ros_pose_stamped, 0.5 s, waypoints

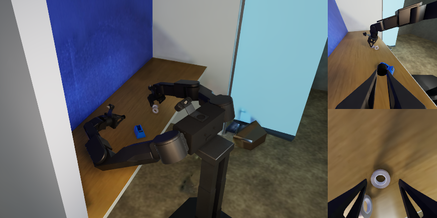R 762 -373 30, 24 -6 -97, -23 -97 0, 73. L 652 40 180, 0 -96 -27, -100 0 0, 22. Base. Camera -512 926 1230, 56 -61 -56, -74 -68 0
right_pose: {position: {x: 0.7619, y: -0.3728, z: 0.0302}, orientation: {x: 0.986, y: -0.113, z: 0.124, w: 0.016}}
right_gripper: {position: 0.0726}
left_pose: {position: {x: 0.6525, y: 0.0404, z: 0.1800}, orientation: {x: 0.565, y: -0.563, z: 0.426, w: 0.427}}
left_gripper: {position: 0.0222}
base: {forward: 0.0000, left: 0.0000, turn_left: 0.000}

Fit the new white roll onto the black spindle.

right_pose: {position: {x: 0.7614, y: -0.3741, z: 0.0144}, orientation: {x: 0.986, y: -0.114, z: 0.124, w: 0.016}}
right_gripper: {position: 0.0741}
left_pose: {position: {x: 0.6524, y: 0.0402, z: 0.1799}, orientation: {x: 0.565, y: -0.562, z: 0.426, w: 0.428}}
left_gripper: {position: 0.0000}
